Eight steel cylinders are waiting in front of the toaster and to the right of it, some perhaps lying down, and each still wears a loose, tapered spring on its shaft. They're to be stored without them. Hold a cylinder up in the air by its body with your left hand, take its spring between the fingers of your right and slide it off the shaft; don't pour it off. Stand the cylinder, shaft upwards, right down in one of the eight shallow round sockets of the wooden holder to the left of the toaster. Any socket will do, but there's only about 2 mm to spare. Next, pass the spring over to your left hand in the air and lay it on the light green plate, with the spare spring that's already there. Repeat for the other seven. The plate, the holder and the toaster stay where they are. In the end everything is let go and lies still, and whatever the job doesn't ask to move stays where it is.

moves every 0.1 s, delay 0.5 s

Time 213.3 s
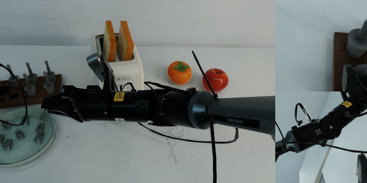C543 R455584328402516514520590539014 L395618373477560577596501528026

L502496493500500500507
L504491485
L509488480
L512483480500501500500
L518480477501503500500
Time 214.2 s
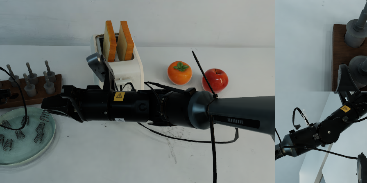C543 R455584328402516514520590539014 L397615367477560576596502527035

L528480469502504499500
L527481469501504499500
L527481469501505500500
L528482468501505500500
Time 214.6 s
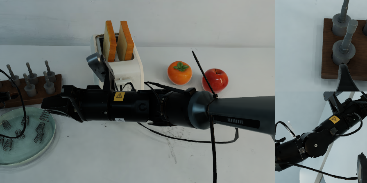C543 R455584329402516514520590538014 L404610360480560577597502523035

L528484467500506500500
L529485468500506500500
L529485468500506500500
L530485468500507500500
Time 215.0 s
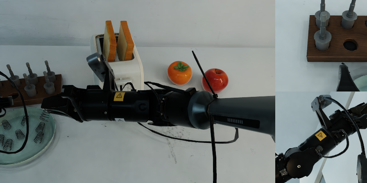C543 R455584329402516514520590538014 L412603350483558580598502519035

L529485468500507499500
L530486469500508499500
L531487470500509499500
L532488470500510499500
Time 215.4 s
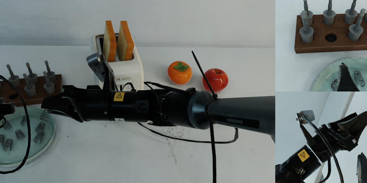C543 R455584329402516514520590538014 L421596341489556582599503512035

L532489470500510499500
L534492470500511499500
L535494471500512499500
L538499473500514499500
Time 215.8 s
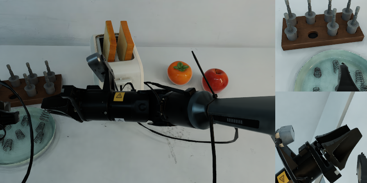C543 R455584329402516514520590538014 L430590332496554584600503503035

L537502476500514499500
L527504483500510499500
L521505489500508499500
L520505494500507499500
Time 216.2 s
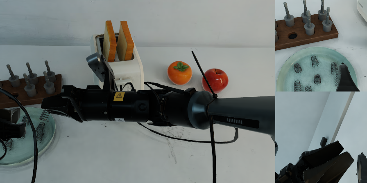C543 R455584329402516514520590539014 L441585324507552585599503490035

L517505502500505499500
L512505508
L508505510
L506504509
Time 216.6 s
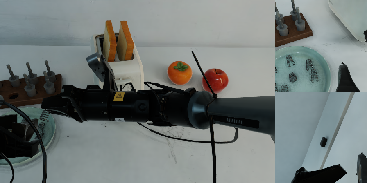C543 R455584329402516514520590539014 L451586318519551584597502477035

L505502509
L505501509
L505500509
L505500508
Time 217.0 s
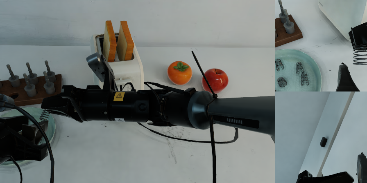C543 R455584329402516514520590539014 L454587320523551583596502472035

L504501506
L504501504
L503500502500500499474
L503500501500500499474
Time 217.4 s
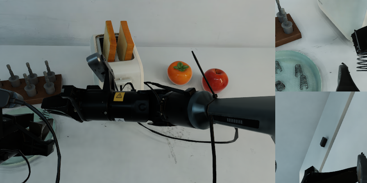C543 R455584329402516514520590539014 L455588323523551583596503472035

L503499501500500499487
L501500501500500499492
L501500501500500499493
L501499501500500499493
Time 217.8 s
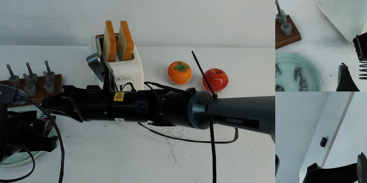C543 R455584329402516514520590539014 L456589324523551583596503472020

R500500499500500500517
R500500499500500500517
R500500499500500500509
hold
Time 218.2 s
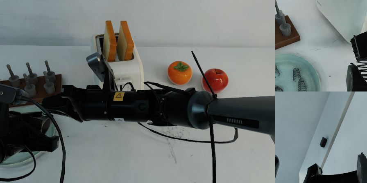C543 R455584329402516515521590539014 L456589324523551583596503472017

hold
hold
hold
R504499499 L489503502498496501490
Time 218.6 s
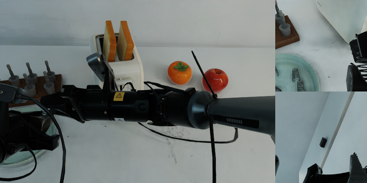C543 R455584329402516515521590539029 L456588325523551583596501472017

R509498500 L478505505497492501490
R511496500501499500500 L470513507492490502490
R512493498 L468522506487489503490
R513492498504499500500 L469529505482489502490
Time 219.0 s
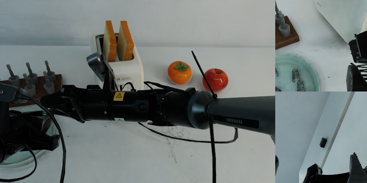C543 R455584329402516515521590539029 L456588325523551583596502472017

R513491497505498500500 L471534504479489502490
R512490496507497500500 L473536504478490502490
R512488496507497500500 L475537505477491501490
R513487496508497500500 L476538504477491501490
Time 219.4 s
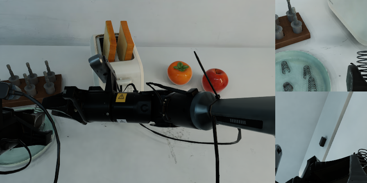C543 R457584328402517515521590538029 L449591327515556582598502481017

R513487495508497500500 L478539502478492501490
R512487495509497499500 L484537499482494500490
R511488496509497499500 L488533498487496500490
R510488496509497499500 L494531497492498500490
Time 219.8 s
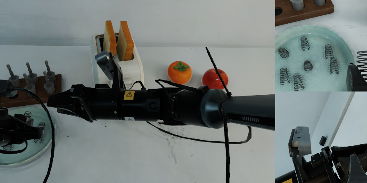C543 R461582327402516514521588543029 L440601330504573568600502492017

R509488496510497499500 L499531497496500500490
R509488496510497499500 L500526498
R510487496510497499500 L500523497
R510487495509497499500 L500515496499500500514
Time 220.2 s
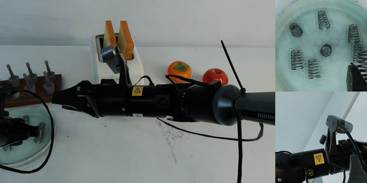C543 R464578326402515513520584551029 L434613331499585552600501499017

R510487495509497499500 L500508496499499500508
R510488495510497499500 L500494495
R511489495510497499500 L500483495
R511489495510497499500 L500477495
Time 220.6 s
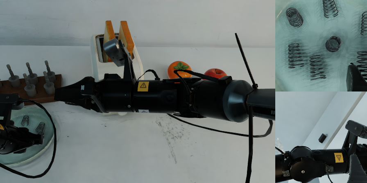C543 R466574325402515512519578559029 L433622331499587550600502499017

R511488495509497499500 L501473496
R512488495509497499500 L510479497498502500500
R512488495509497499500 L519485497496503501500
R512489495510497499500 L531490499496503503505
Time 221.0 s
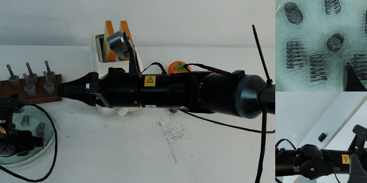C543 R469570324402514511518571568029 L433621331499587549600501501025

R512489494510498498500 L537493500496503505505
R512489494510498498500 L540494501499502506509
R512490494509498498500 L539497500500502507507
R513490495509498498500 L538498497502501507510
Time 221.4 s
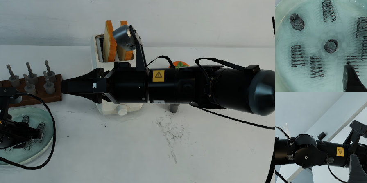C543 R471566323401514510517565574029 L436615331499588548600501499025

R513491495509498499500 L537498496504502507507
R513491494509498499500 L537498496506502505509
R512491494510498498500 L537498498507503503506
R512491494510498498500 L536500502507503502500
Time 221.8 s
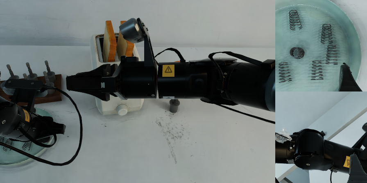C543 R475562321401514510516557581029 L449612333497588548600507494035

R512491494509498498500 L536501506507503501500
R512492494509497498500 L536501509506502501500
R512493494509497498500 L536501511506502500500
R511494494509498498500 L535501512506502500500
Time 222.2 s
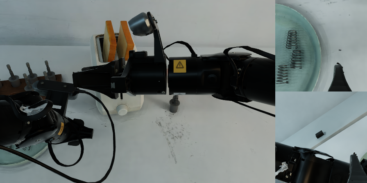C543 R478559320401514510515548586029 L463611333495584554599512491047

R511494494509498498500 L534502513506501500500
R511494494509498498500 L535501514507501500500
R511494494509498498500 L536500515507500500500
R511494494509498497500 L534499514507500500500
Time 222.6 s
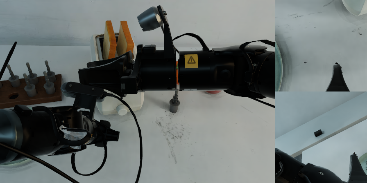C543 R481556318401514509514539591029 L477612336499580560598512487047

R511494494509498497500 L534498515508499499500
R511495495509498497500 L534497515509499499500
R510495495509498498500 L533496515509499499500
R510496496509498498500 L533495515509499498500
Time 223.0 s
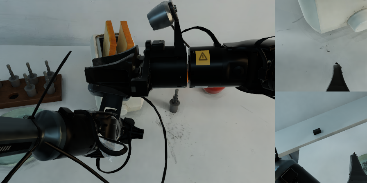C543 R484553316401514508512530595029 L491613341502576565598510484047

R510496496509498497500 L534494515510498497500
R510496496508499497500 L533493515510498497500
R509497496507499498500 L531492514510497497500
R507497497505499498500 L526492512509497497500
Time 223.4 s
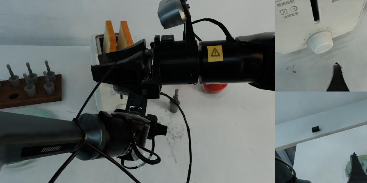C543 R487550315402516508511519597029 L504614346505570571598509484047

R506499498504499498500 L521492511508497498500
R505500499503499498500 L516493509507497498500
R505499499503500499500 L512494507506497499500
R504499500 L508494505505498499500
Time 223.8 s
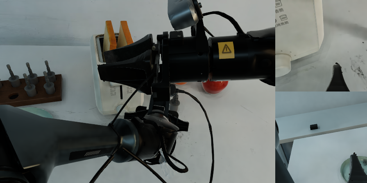C543 R489549314402517508510510599029 L517614351509563577599505484047

R504499500502500499500 L505495505505498500500
R505500500502500499500 L503496506504498500500
R505500500 L503496506504498500500
R505499499503500499500 L502497506504498500500
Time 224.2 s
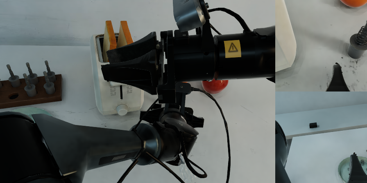C543 R490548313402517508509506599029 L525613354510557581599502486047

R504500499502499498500 L502496506504497500500
R504501500 L501496505503497501500
R503501500 L499495503503498501500
R503499501 L497495501502498501500
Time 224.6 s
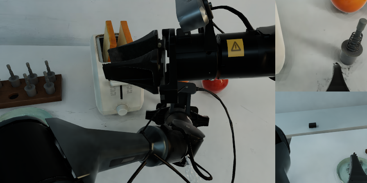C543 R491547313402517508509504600029 L528613356511555583599501486047

R502499501 L496496500
R502499501 L496496500
R502498501 L496496500
R501498501 L497497500
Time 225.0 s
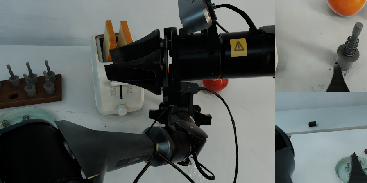C543 R491548312402518508508502600029 L529614357511553584599500487047

L498497500
L499498500
L499498500
hold
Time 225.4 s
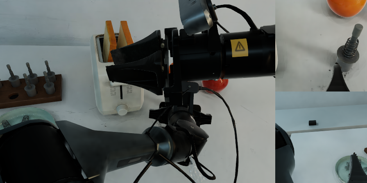C543 R492548313402519508508502600029 L529613358510553584599501487047

hold
L500505509
L500511519
L501518527500499501500
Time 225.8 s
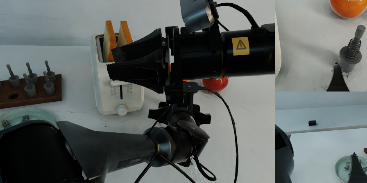C543 R492547313402519508508502600029 L528613358509552585599501488047

L500524531
L499522526
L500518519499501500500
L500512512
L501508507
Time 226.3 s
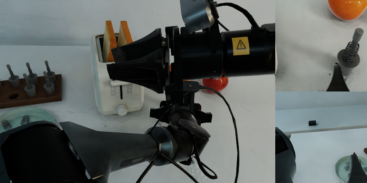C543 R492547313402519508508502600029 L530615361509551585599501489047

L501505504500501500460
L501504503500501500460
L500504502499500500468
L499504502499500500475
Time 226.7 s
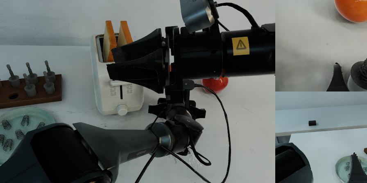C543 R492547313402519508508502600029 L528620368508551586599502490047

L499504502499500500475
L499504502499500500475
L498497498498501500490
L497491494497502501490
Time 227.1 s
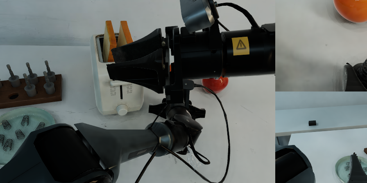C543 R492547313402519508508502600029 L529620369508551586599502489026

L490487485493504502490
L484482477489506504490
L479480472488508504490
L478479471489510503490
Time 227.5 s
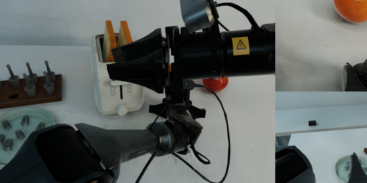C543 R492547313402519508508502600029 L529620369508551586599503489026

L476478470490510502490
L476478470491510501490
L477479470492510500490
L478479470493510499490
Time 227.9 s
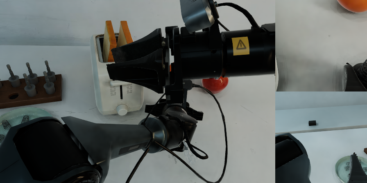C543 R492547313402519508508502600029 L525619363511561579598506482026

L479479470494510498490
L479480470495510497490
L478480471497510496490
L478480471498509495490
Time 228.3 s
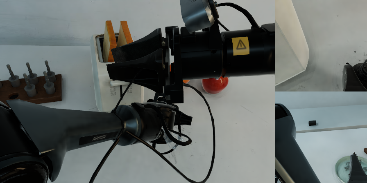C543 R492547313402519508508502600029 L516614353515571569596507472026

L477480471499509494490
L478480472501509493490
L480480471503509492490
L481480470504509491490
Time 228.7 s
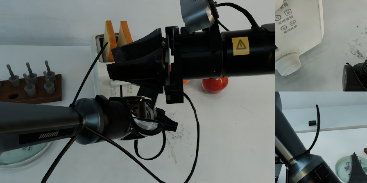C543 R492547313402519508508502600029 L508610343522576561592504462026

L483479469507509490490
L484479469510510490490
R500509499 L484478470513508490490
R500517499 L483477471516508490490
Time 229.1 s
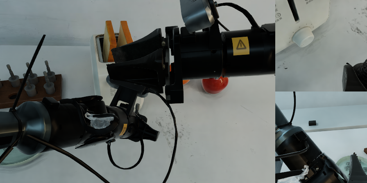C543 R492547313402519508508502600029 L499606334531576558589500453026

R500530500500499500500 L480476475520505493490
R499538500 L476477480522502494490
R499543502 L482480491517499496490
R500545503 L491484497511498496490
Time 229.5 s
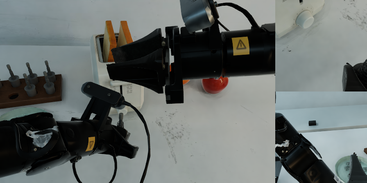C543 R492548313402519508508502600029 L491602323542569558584495446026

R499545501 L498486502507499496490
R499544499 L499488502505499496490
R499530498 L500489502504499497490
R499527498499500502500 L501490501503500497490
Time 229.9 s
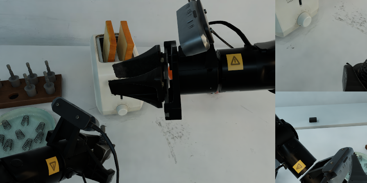C543 R492557312402519507507501600029 L484598315548557566580501440026

R499526498 L501492501503500498490
R499527498 L500495501
R499522498 L500498500
R499518498
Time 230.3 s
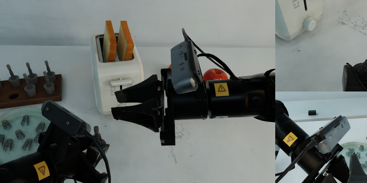C543 R492570313402519507508501600029 L484597315548554569581502441026

R499516499
R499516498
R499516498499500500500
R499515498
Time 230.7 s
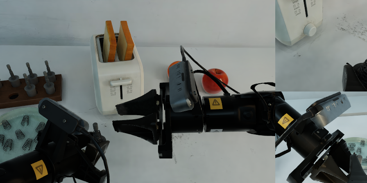C543 R492577313402518507508501600029 L484595316549551570581502442026

R499515498
R499514498
R499512497499500500500
R499509497
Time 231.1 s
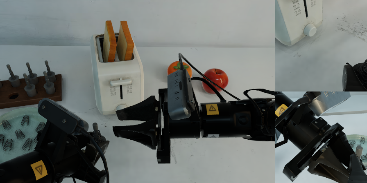C543 R492580313402518508508501600029 L484595316549551570581502442026

R499507496
R499506496
R499507496
R499506496
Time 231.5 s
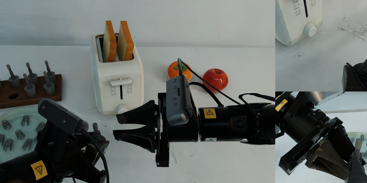C543 R492583313402518508508500600029 L484595316549551570581502442026

R499505496
R499503497
hold
hold
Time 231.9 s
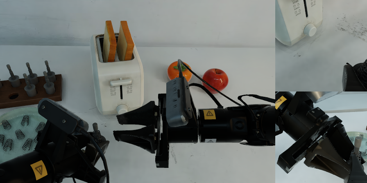C543 R492583313402518508509500600029 L484595316549551570581502442026

hold
hold
R492501501
R484504502499500500500 L500500500
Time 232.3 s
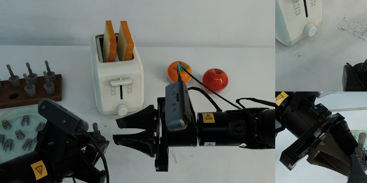C543 R492585312402518508508501600029 L484595316549551570581502442026

R477505503
R474504507500501499500
R477503508
R481502508
R489502506501502498481
R494502504501502498481 L501498501
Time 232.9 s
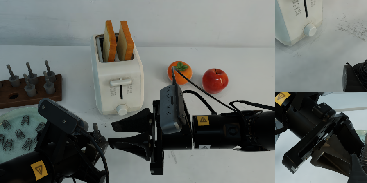C543 R488586311402518506506503600029 L484595316549551570581502442026

R498501504501501498490 L501498502
R498500502 L501497502
R498500501 L501497502
R498500501 L501497501
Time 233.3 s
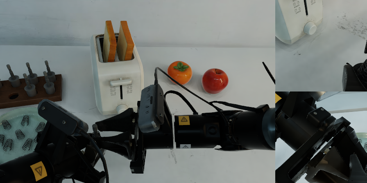C543 R481587312402518506507504600021 L484595315549552570581502442026

R498494500501500499506 L501498501
R499487500 L501498501
R499478499 L502498500
R500470498 L502499500
R500462498
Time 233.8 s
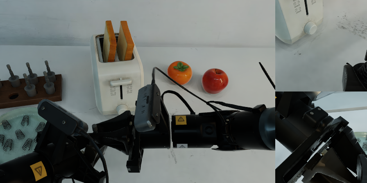C543 R481587313402518508509503600014 L483595316549552570581502442026

R500456498501498502500 L500505498
R499454498501498503500 L499506497
R499453499501499503500 L499506497
R500463499501500503500 L493507501498498501490
